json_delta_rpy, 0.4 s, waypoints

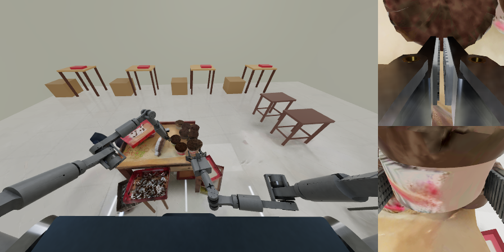R 511 -35 112, 92 22 -31, 23 -97 0, 72. L 656 167 73, 15 -34 -93, -92 -39 0, 3. Base. Camera 57 2 745, 75 0 -66, 0 -100 0

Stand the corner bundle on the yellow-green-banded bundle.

{"right": {"position": {"x": -1.2, "y": -0.6, "z": -1.5}, "grip": 0.81}, "left": {"position": {"x": 0.3, "y": -0.3, "z": 0.2}, "rotation": {"roll": 0.2, "pitch": 0.7, "yaw": 0.4}}, "base": {"forward": -0.1, "left": 0.0, "turn_left": 0.0}}
